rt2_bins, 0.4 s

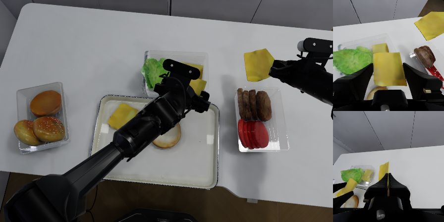R 510 -245 185, 67 34 -66, 19 -94 -29, 1. L 442 -26 122, 60 -27 -75, -31 -95 10, 77. Camera 156 11 759, 33 3 -95, 11 -99 1

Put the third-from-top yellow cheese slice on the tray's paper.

0 128 128 128 128 128 128 255 82 126 117 131 134 112 66
